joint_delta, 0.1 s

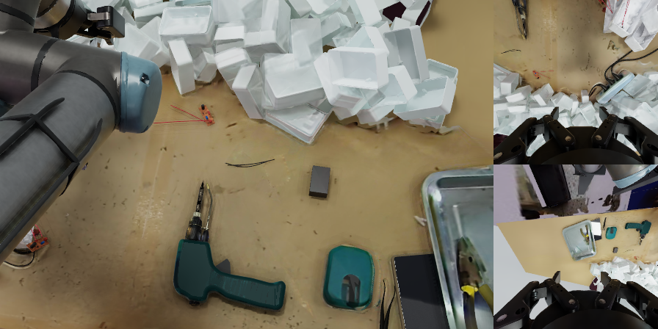R joints 46 -126 111 -95 -71 -42, 375 -312 403, 46 1 -89, -1 100 1, 88. L joints 88 -81 111 -142 -84 -14, 605 396 180, 38 10 -92, -24 97 0, 88. Camera 106 26 897, 44 10 -89, 23 -97 0

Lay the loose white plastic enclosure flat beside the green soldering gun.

L545624493394493503500
